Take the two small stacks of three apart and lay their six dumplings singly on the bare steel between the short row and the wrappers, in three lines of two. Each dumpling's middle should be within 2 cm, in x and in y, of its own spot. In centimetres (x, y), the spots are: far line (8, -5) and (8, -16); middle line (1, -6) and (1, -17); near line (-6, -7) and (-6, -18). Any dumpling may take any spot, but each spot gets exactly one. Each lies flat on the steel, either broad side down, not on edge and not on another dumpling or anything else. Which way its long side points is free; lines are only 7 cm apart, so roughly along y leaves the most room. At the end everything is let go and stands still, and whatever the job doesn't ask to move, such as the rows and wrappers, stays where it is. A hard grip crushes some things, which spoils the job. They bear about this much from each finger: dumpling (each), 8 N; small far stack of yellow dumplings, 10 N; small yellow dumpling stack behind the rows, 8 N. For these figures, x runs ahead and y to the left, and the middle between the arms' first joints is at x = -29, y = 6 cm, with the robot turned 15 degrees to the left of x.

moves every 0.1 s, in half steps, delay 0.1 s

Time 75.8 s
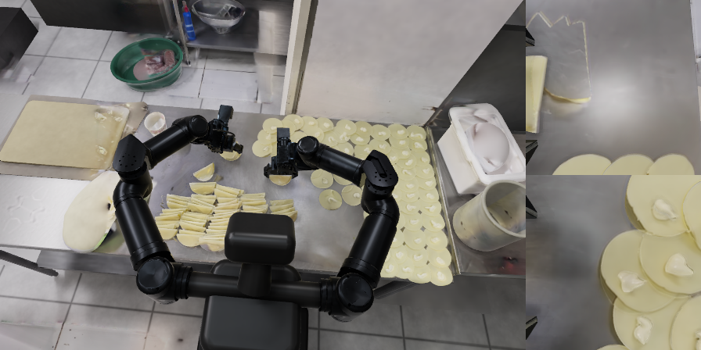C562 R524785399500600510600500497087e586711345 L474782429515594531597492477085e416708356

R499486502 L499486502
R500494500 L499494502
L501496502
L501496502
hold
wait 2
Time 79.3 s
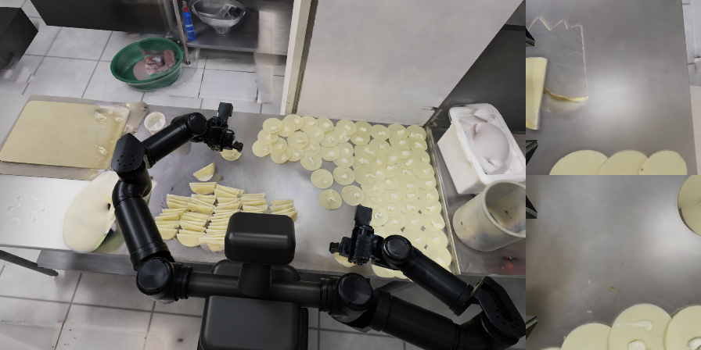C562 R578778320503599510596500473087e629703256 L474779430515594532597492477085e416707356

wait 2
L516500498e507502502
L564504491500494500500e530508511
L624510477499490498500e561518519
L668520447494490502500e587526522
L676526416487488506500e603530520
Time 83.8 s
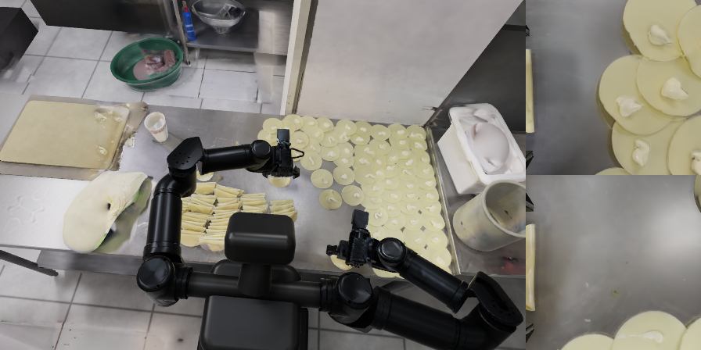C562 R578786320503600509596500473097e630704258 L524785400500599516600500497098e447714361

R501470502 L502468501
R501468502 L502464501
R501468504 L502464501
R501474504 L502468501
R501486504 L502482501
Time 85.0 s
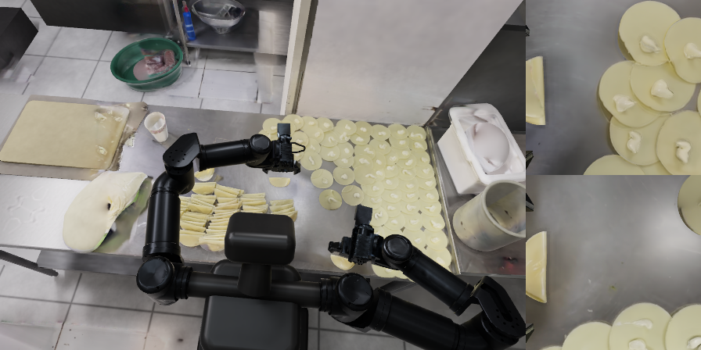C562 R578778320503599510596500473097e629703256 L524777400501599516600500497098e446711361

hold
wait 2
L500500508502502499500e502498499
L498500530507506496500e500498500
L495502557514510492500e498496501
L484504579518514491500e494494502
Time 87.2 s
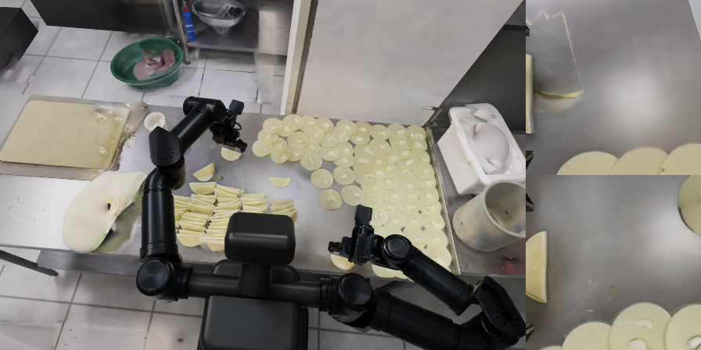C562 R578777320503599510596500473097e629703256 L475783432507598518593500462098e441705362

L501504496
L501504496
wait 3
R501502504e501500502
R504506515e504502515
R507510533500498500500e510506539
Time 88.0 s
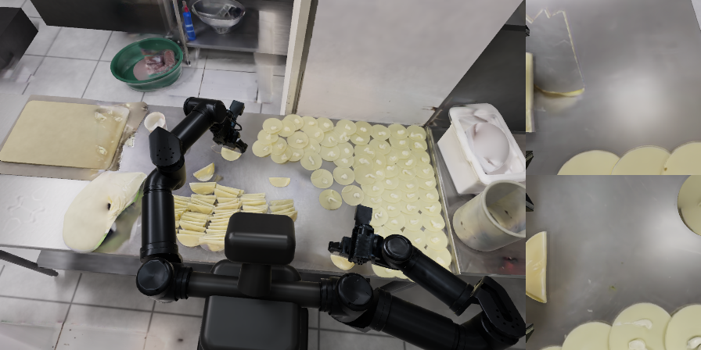C562 R578778321503599510596500473097e630703257 L475783432507598517592500462098e441705362

R508514552498496501500e513508563
R503518567498494501500e514510585
R500520585498492499500e511512603
R492522595498490499500e502514617
R483522608498490499500e493514628
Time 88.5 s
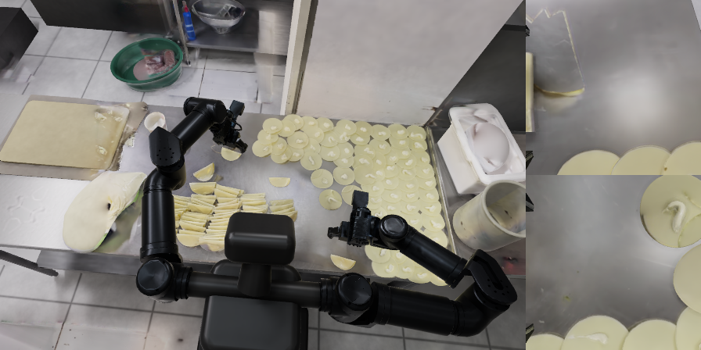C562 R579781337503600509597499477097e632705275 L475783432507598517592500462098e441705362

R469522616498490499500e480514636
R454516624499490498500e467512641
R438514624500490500500e453510641
R423510624500488500500e438510639
R412508619502488499500e425508632
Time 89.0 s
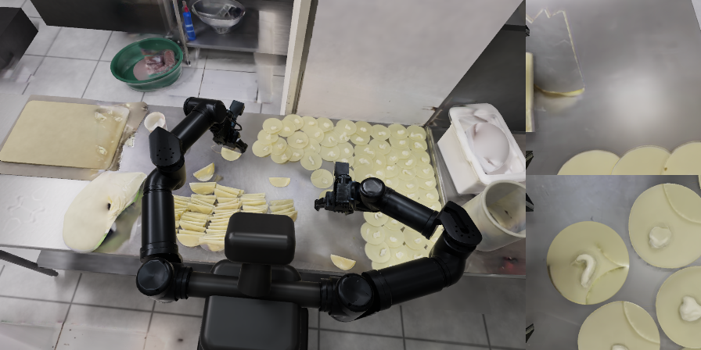C562 R569786366503600507599498485097e624708308 L475783432507598517592500462098e441705362

R399504610502490501500e414506620
R392500599502490501500e407504608
R389496588502490501500e403502594
R389492573502492501500e403502580
R394492559502492501500e410500565
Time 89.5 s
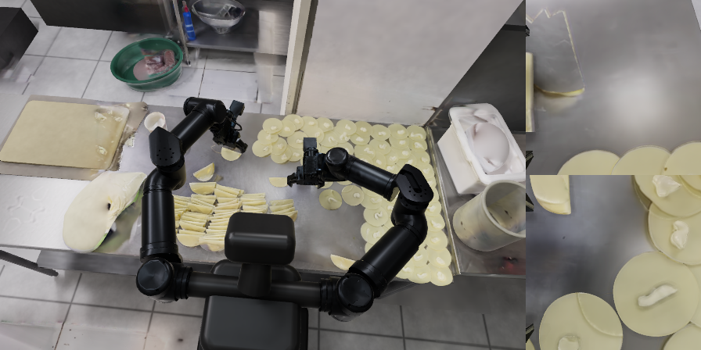C562 R544786390502600509600499493097e604709335 L475783432507598517592500462098e441705362

R405492546502494501500e418500551
R420494534502494501500e431500537
R440494524e449500526
R462496514e469498515
R485498506e487498506
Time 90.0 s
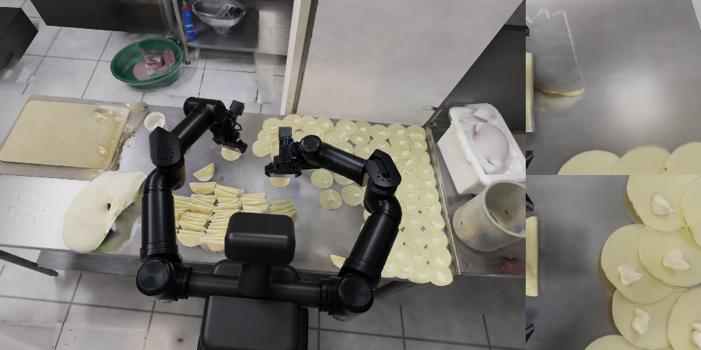C562 R525784399500599510600500498097e587709345 L475783432507598517592500462098e441705362

R497502503
hold
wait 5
R498512499 L500512500
R497524497 L501524502
R497530495 L499530502
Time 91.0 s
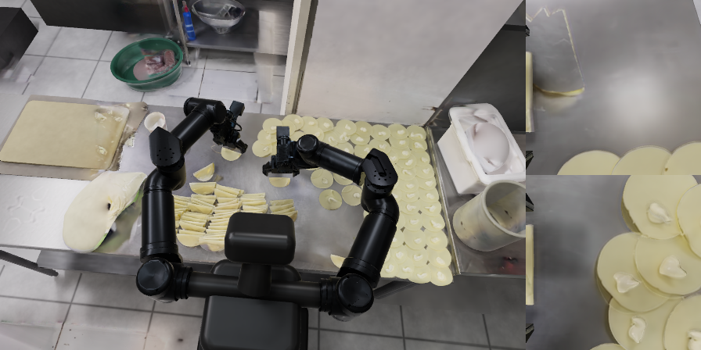C562 R524785400500599511600500498097e585710346 L476785432507598517592500462098e441706362

R497530497 L500528500
R497526497 L500526500500498500500
R499516498 L501516502
R499510498 L501510502
R500508500 L501508502
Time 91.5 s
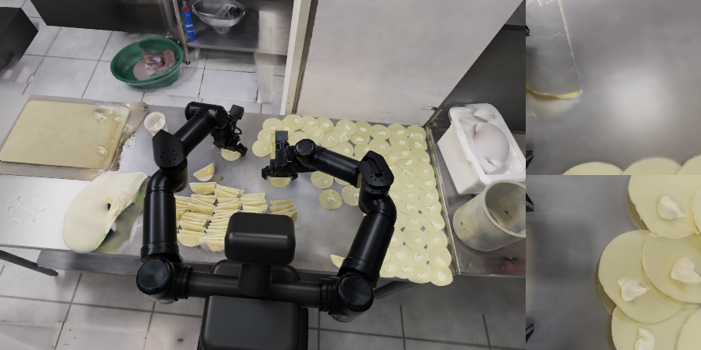C562 R523791399500599511600500498097e584712346 L475790432508598517593499463098e442709362

R500506500500500500495 L500506500502500501495
R502502499500500500495 L500504500501500502495
R502500499500500500494 L502500501500500500494
R500500500500500500494 L501500502500500500494
R500500500500500500494 L501498502500500500494
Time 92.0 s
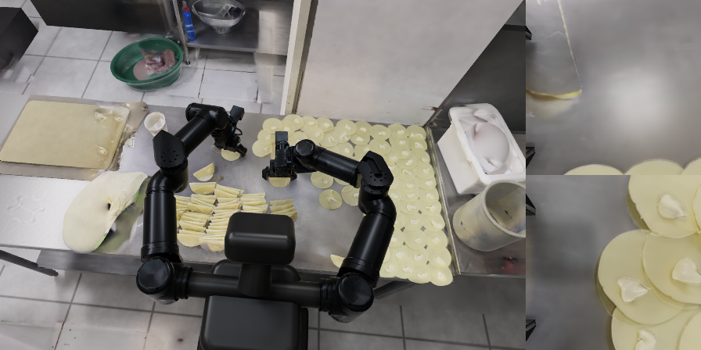C562 R523791399500599510600500498091e584713346 L475791432507598517593500463093e442709362

R500500500500500500494 L499498502502500499494
R500500500500500500494 L501498502502500499494
R500500500500500500495 L501498502500500500494
L500500500500500500495
hold
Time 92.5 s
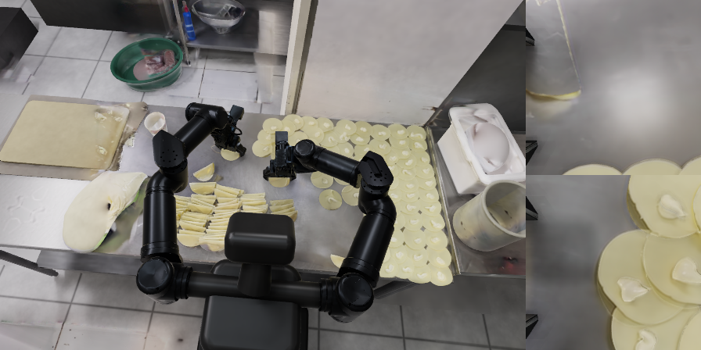C562 R523791399500599510600500498085e584713346 L475791432507598518593500463085e442709362

hold
R500500500500500500507
R500488500 L500490500500500500507
R500476500 L500478500
R500468500 L501468502
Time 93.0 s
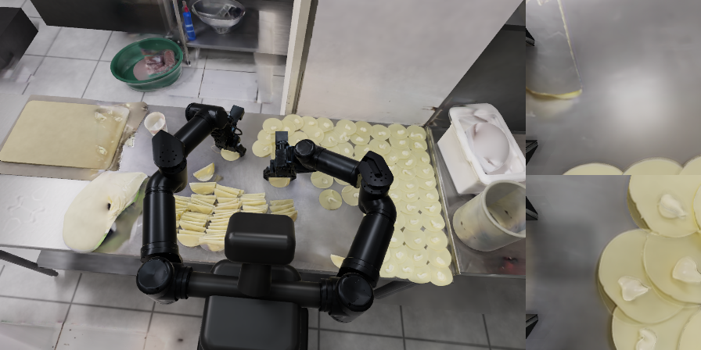C562 R523791399501599510600500498085e584712346 L475790432507598518593500463085e441709362

R499466502 L501464504
R499466502 L501464502
R498464501 L499464502
R500474500 L499474502
R499486502 L501486502
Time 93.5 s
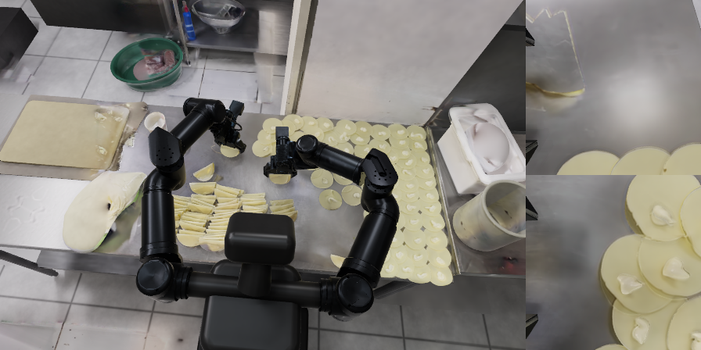C562 R523783399501599510600500498085e586709346 L476783432507598518593500463085e440705362

R500494500 L498494501e502488499
L500496500e502488499
L491496505
L497496503
hold
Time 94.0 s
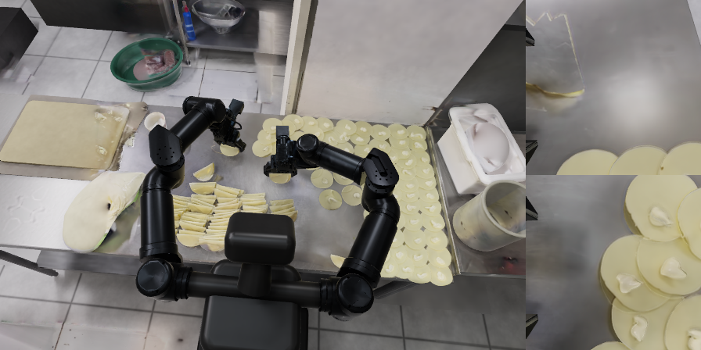C562 R523783399501599510600500498085e586709346 L475782432507598518593500463085e440704362

hold
hold
hold
hold
hold
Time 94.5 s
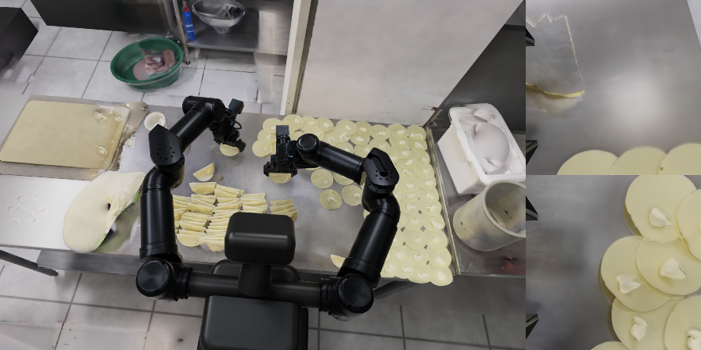C562 R523782399500599510600500498085e586708346 L475782432507598518593500463085e440703362

R508502500e506500498
R530502496501502498500e520496490
R561502490501504496500e542492480
R592504482502504491500e562488469
R616506471501506489500e579486454
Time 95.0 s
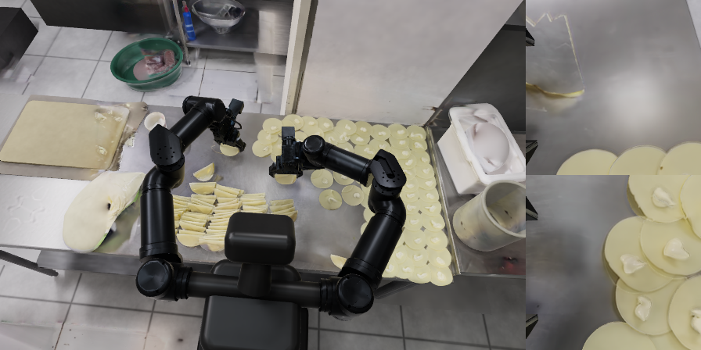C562 R531782398502599511600498497085e592707342 L475782432507598518593500463085e440703362

R631506457501510489500e589484439
R640506442502512491500e597484422
R637504424500512492500e598486408
R629504408498512494500e594488394
R613504395498512499500e585492382
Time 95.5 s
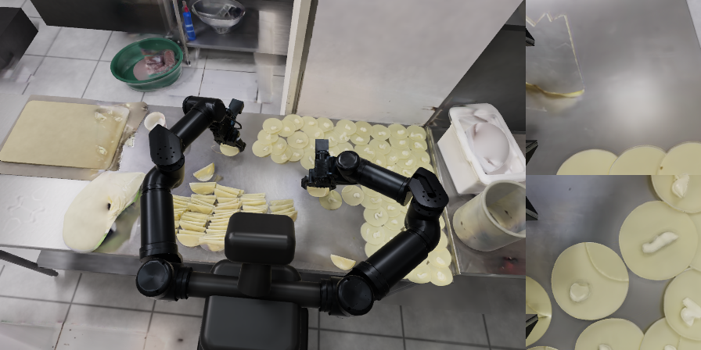C562 R563783383511599511599490489085e614704325 L475782432507598518593500463085e440703362

R596504385498512501500e576496372
R574502383499512504500e562500369
R552502385500512506500e548506369
R529500393500512508500e533510375
R513498401500510508500e521512385
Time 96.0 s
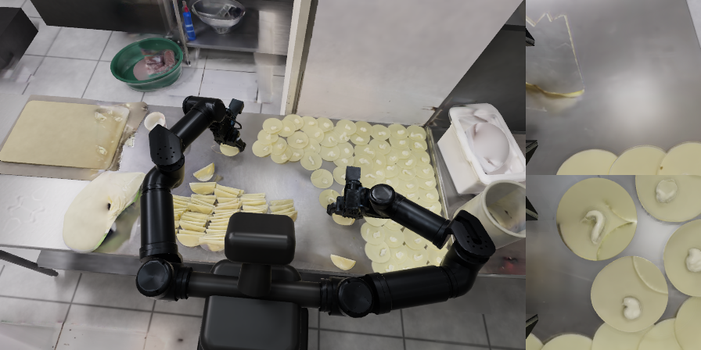C562 R582784355509599509598493479085e630704295 L475782432507598518593500463085e440703362

R502498415503510510500e510512398
R494498431502508508500e505512416
R492500448502506506500e500510438
R495498474e498510463
R498498492e500506484
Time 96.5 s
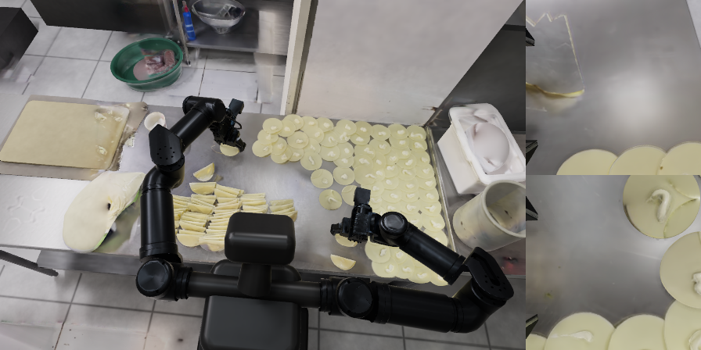C562 R581783338503599510596499473085e632706274 L475782432507598518593500463085e440703362

hold
hold
hold
hold
L509500502e504500501
L534500503505500497500e506502500
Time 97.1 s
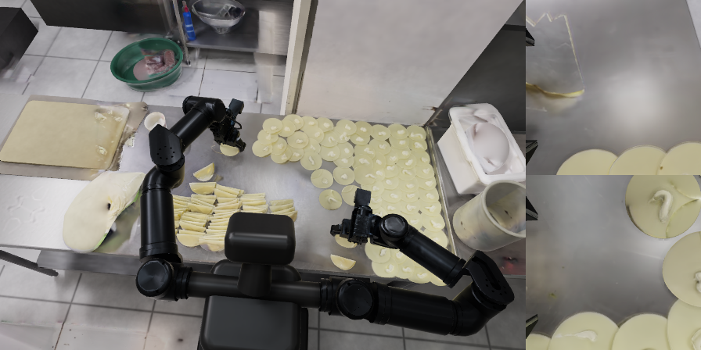C562 R581783337503599510596500473085e632707272 L476782432507598518593500463085e441703362

L564500506511502495500e504504501
L589502501512500493500e508506500
L611504491512496491500e515510500
L620504476510494489500e515510500
L618506460506488490500e515512500
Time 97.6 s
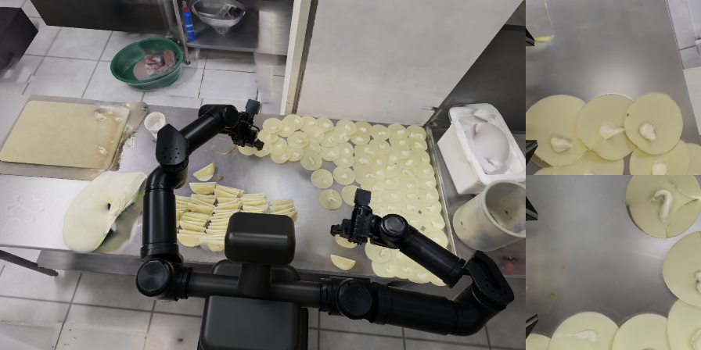C562 R581783337503599510596500473085e632707272 L497780433513595528594497466085e443704362

L607508444500482494500e516512500
L594512425493480498500e516512500
L573516416488480501500e516512500
L554520409483478507500e516512500
L535522408480480510500e514510498
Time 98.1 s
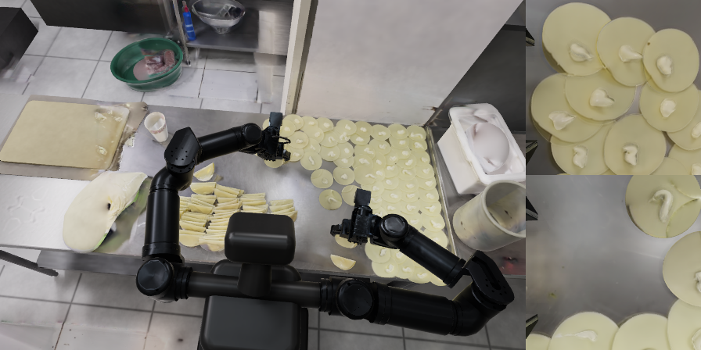C562 R581783337503599510596500473085e632707272 L520782417510596527599494485085e446706362

L523520415482484511500e512508499
L508516436486488510500e506508498
L503510458489494507500e504506499
L499506482495498503500e502504499
L501502496
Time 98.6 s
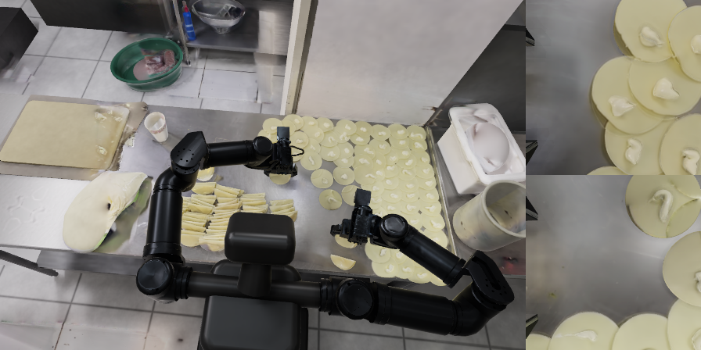C562 R581783337503599510596500473085e632707272 L524785401500599516600500497085e449708362

hold
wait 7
R500512500 L500508500
R500524500 L500516500
R499530498 L500520500
R499528498 L498520499e495536497
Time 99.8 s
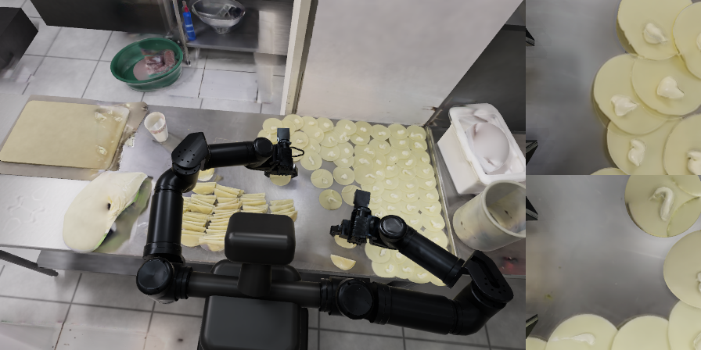C562 R581786338504599511596500473085e632707273 L524787401501599515600500497085e449709361

R499526498 L498518501e493538496
R499518498 L503514495
R499512498 L500510500
R500512500 L499508502
R500508500499500502514 L499506502502498499520
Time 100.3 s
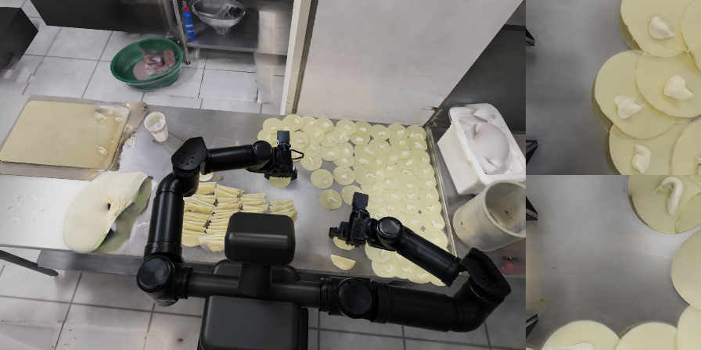C562 R581790337504599511596500473085e632707274 L524790401500599515600500497085e449714361

R499504498499500502513 L498504501502500499520
R500502500498500501510 L498502501500500500516
L497502503500500500505
hold
hold
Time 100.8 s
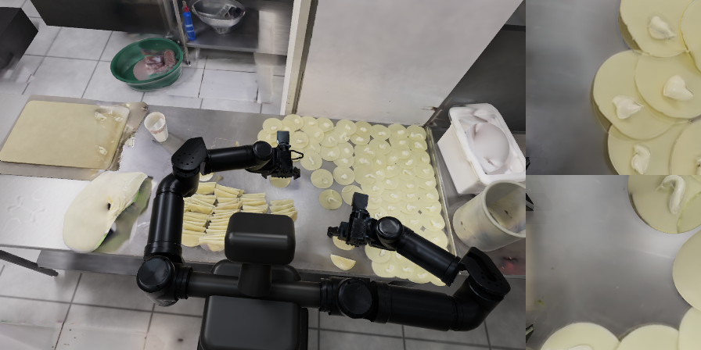C562 R581791338503599510596500473097e632707275 L525790401501599516600500497105e449715361

hold
R500488500 L498490501
R500476500 L498478501
R501468502 L501466502
R499466502 L501462504
R499468504 L501464504e494496502
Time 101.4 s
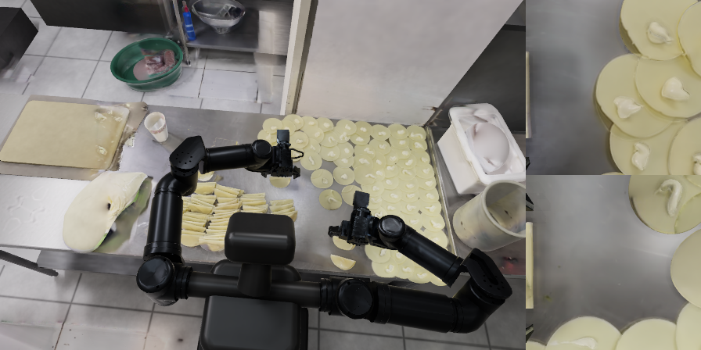C562 R581787337503600509596500473097e632707274 L524787400500599515600500497105e448713361

R499470504 L501466504e496498501
R501482502 L504482501
R501492502 L504492499
L502496499
L502496499
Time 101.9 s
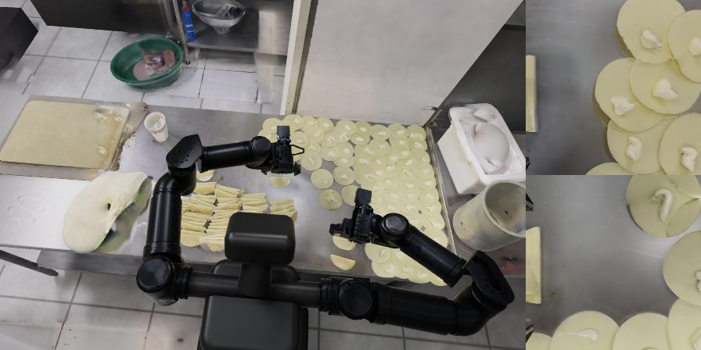C562 R581782337503600510596500473097e632707272 L524782401501599516600500497105e446712361

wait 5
L489500507502496501500e494498500
L457504524507490504500e471494501
L410508545515480509500e442490501
L368510558520470511500e414486496
L341508555524464512500e396484489
L322504545526462512500e383482480
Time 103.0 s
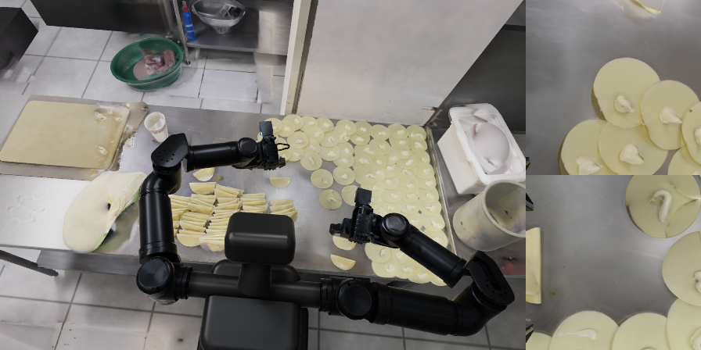C562 R581782337503599510596500473097e632707272 L505783410492596526599504514105e434710360

L315498527525460510500e377480466
L316494508524460506500e379482456
L331492489521462503500e387484447
L355492475516464500500e402488443
L385492466514470496500e420492447
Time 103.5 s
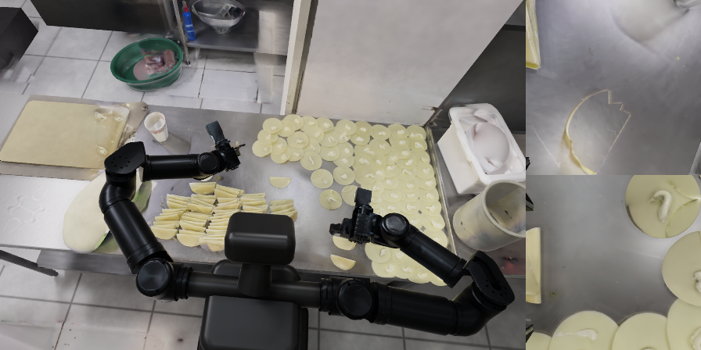C562 R581782337503599510596500473097e632707272 L461781414475588541587502549105e405706351

L417492468511478495500e438494454
L451496478505488497500e463496470
L481500491e487498489
L496500499
hold
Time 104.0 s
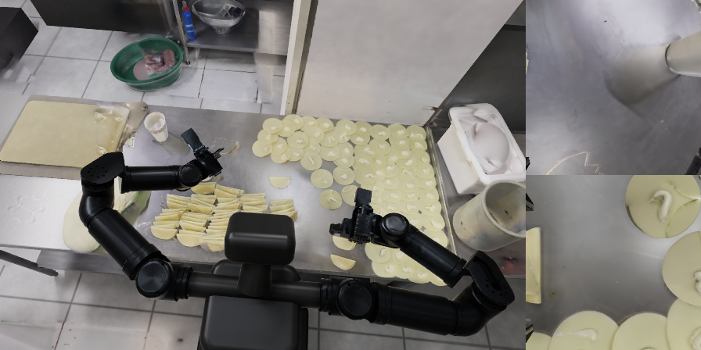C562 R581782337503599510596500473097e632707273 L446780409471586542579496561105e394705343

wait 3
R501500504e501498504
R503502518499498498500e501496520
R507506535499496496500e502490547
R509508556498496492500e498486571
R505510571496494493500e494484593
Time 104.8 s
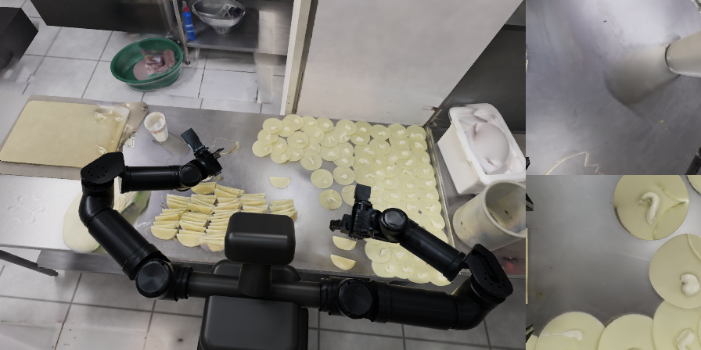C562 R582782342505599510597498474097e632706279 L446780409471586542579496561105e394705343

R495510588496492493500e486484609
R482506604498492492500e475484623
R461506612500490492500e460488631
R442506617500488494500e446494632
R419504617501488498500e432498632
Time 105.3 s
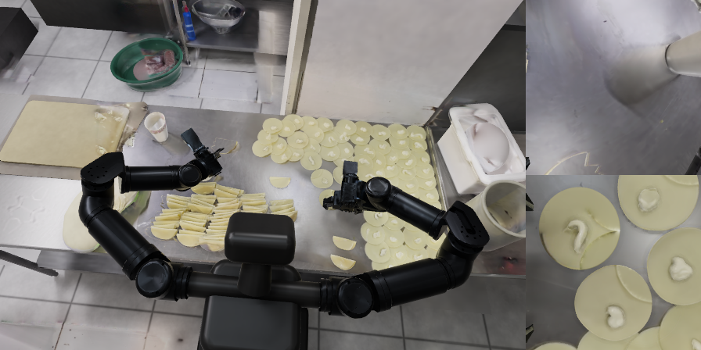C562 R578784366511599508598491481097e625702306 L446780409471586542579496561105e394705343

R399504612501488502500e419502625
R382504602501490504500e409508615
R371504590502490506500e403512602
R364504573502490506500e399514587
R366504556500490508500e403514571
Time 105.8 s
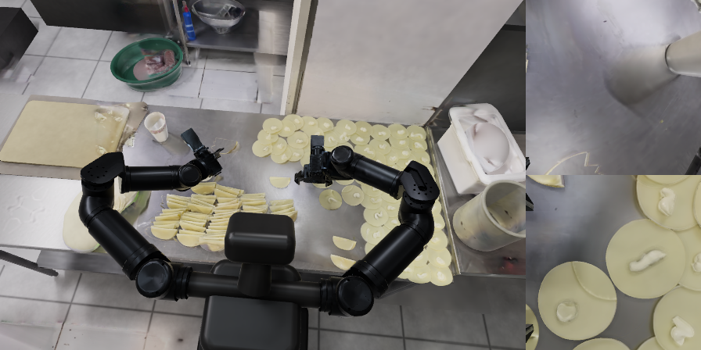C562 R551784392507599510599494489097e606703333 L446780409471586542579496561105e394705343

R376502541500492508500e412514557
R396502530500494506500e424514541
R420502517500496506500e441512528
R451504509e465508516
R478502504e483504507
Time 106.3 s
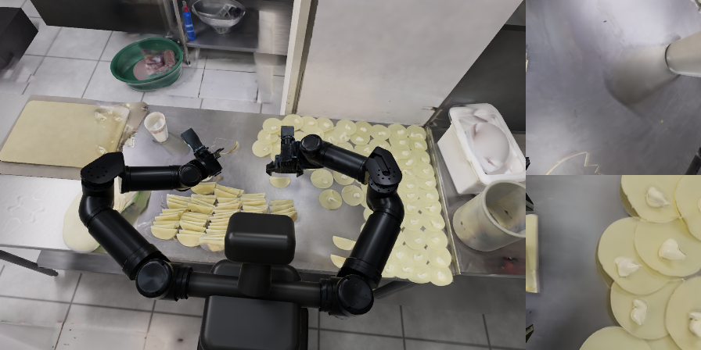C562 R526784400501599511600500495097e588706345 L446780409471586542579496561105e394705343

R494502502
hold
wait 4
R498512499 L500512500
R496524499 L502524501501502502500
R497532497 L501532498
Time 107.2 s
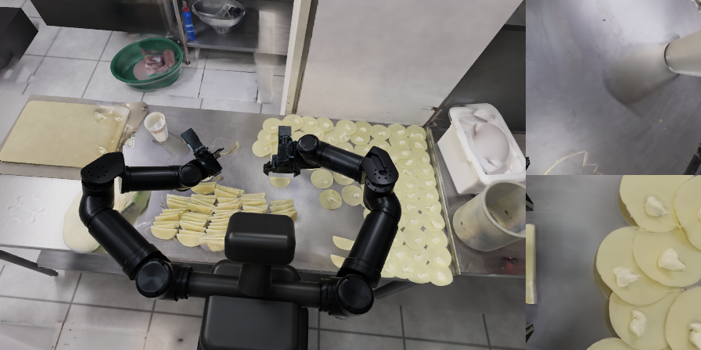C562 R524785400500599511600500495097e586707346 L446780410471586543579496561105e394705343

R498530494500502500500 L501532498
R498528494 L502530499499502498500e508496508
R498518494 L501520498e508490508
R499512496 L498508499
R500508500e498516499 L502506499
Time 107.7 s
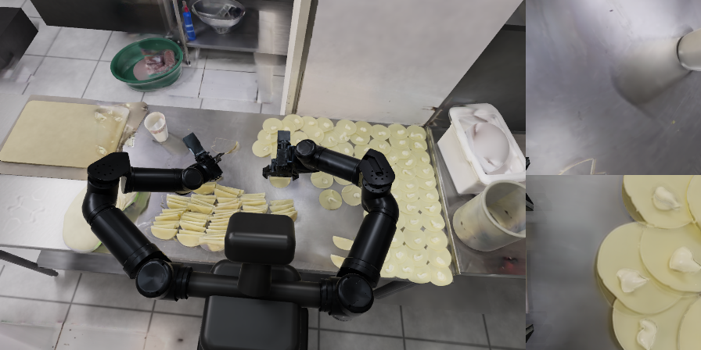C562 R524791400500599511600501494097e585710346 L446787410472586543580496559105e395705345

R502508499499500498495e499516498 L501506498498500501495
R499504498498502501495 L501504498498500501495
R500500500500500500494 L501504498498500501494
R500500500500500500494 L501502498500500500494
R502500499500500500494 L501502496500500500494
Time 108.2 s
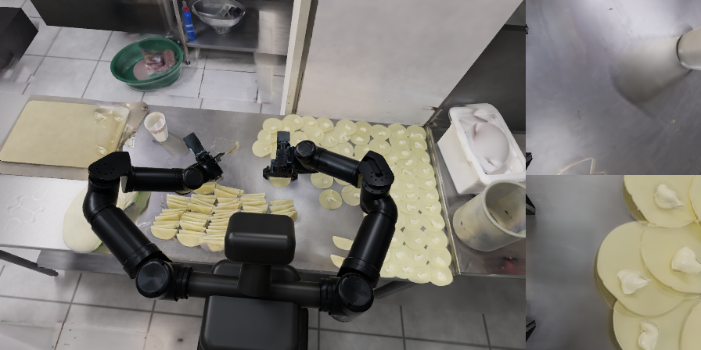C562 R524792400501599511600500493092e585712346 L446787410472586544580496559100e396705345

R500500500500500500494 L501504496498500501494
R500500500500500500494 L499504498498500501494
R500500500500500500494 L500502500500500500494
hold
hold
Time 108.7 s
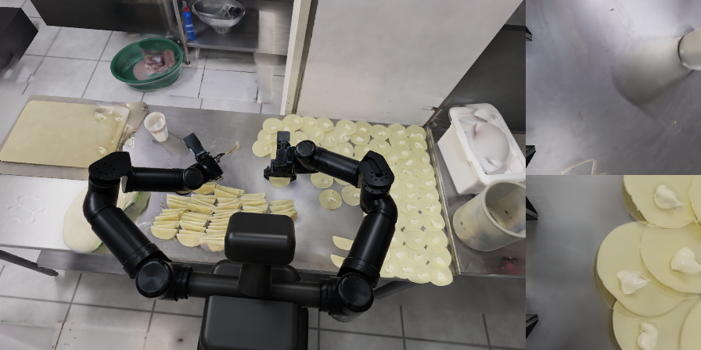C562 R524792400500599511600500493085e585712346 L446787410472586543580496559092e396705345

hold
R502500499500500500507
R502488499 L500488500
R502476499 L500476500
R498468501 L501466502
R497466503 L499462504
R499466502 L499464502e499468498
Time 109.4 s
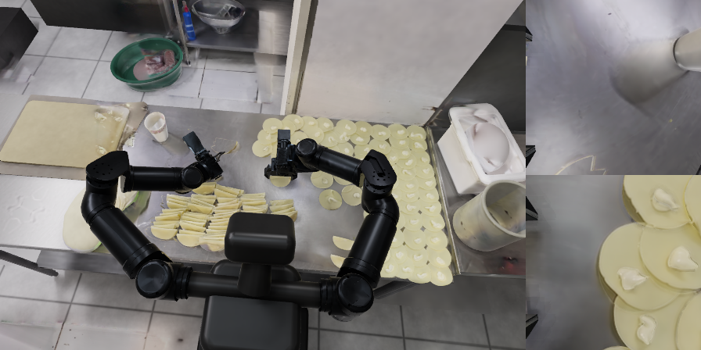C562 R524788399501599510600500493085e586710346 L446784409472586543581497559092e395704344

R499464502 L499464504e500466500
R498474501 L499472504
R498486501 L499484504
R498494501 L498496501
R498496501
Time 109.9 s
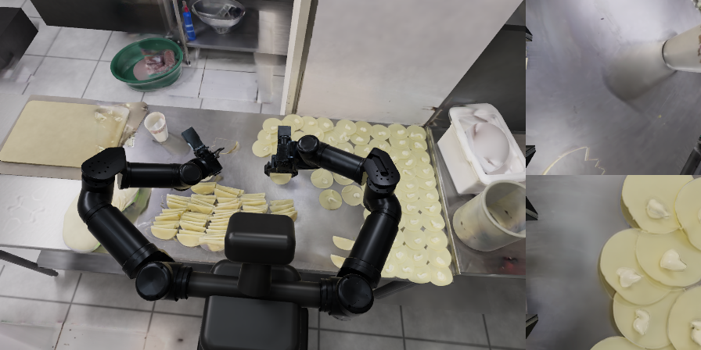C562 R524783399501599511600500493085e587708345 L447778410472586543581496559092e395699344

R498496501
R498496501 L498496501
R498496501
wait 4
R508500500e506500498
R531502494499502498500e522500490
R563504487499504498500e548498477
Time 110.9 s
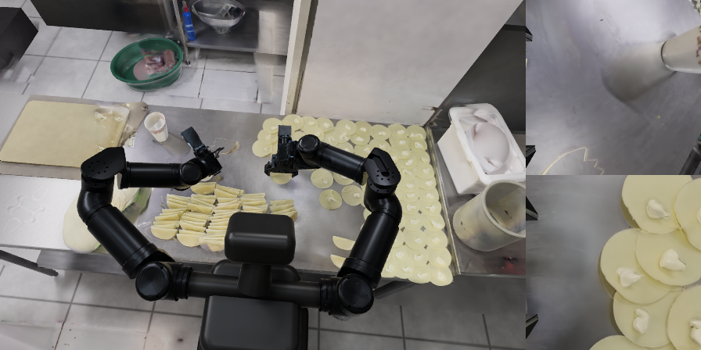C562 R525782399501599510600500493085e589707344 L446778410472586543580496559092e395699344

R591506478499506498500e571498463
R615508465499508498500e587496446
R628508451499510498500e597496431
R632508438499512498500e600496415
R631506424499512498500e596496402
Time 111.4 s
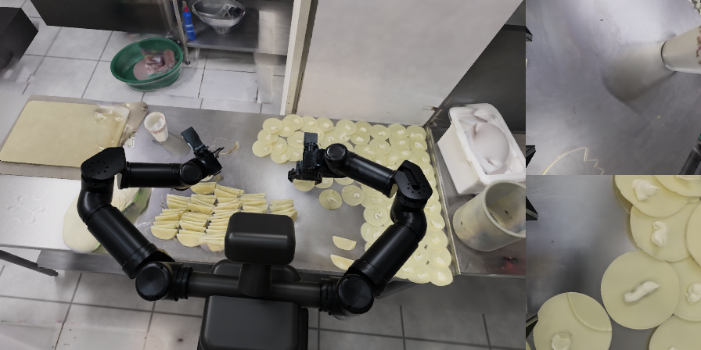C562 R550783391503599510599499487085e606707332 L446778410472586543580496559092e395699344

R622504414500512500500e589496389
R610502407500510500500e578496382
R594500402498510501500e566496381
R576500405499510502500e550498385
R560498414501510502500e538498393
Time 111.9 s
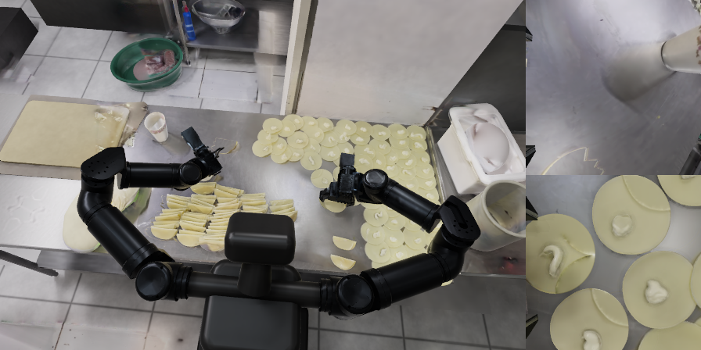C562 R576784369504599510598499478085e626706306 L446778410472586543580496559092e395699344

R544500426501508502500e525498408
R528500443501506502500e516498429
R516500467e507500457
R507500486e504500482
R503502495
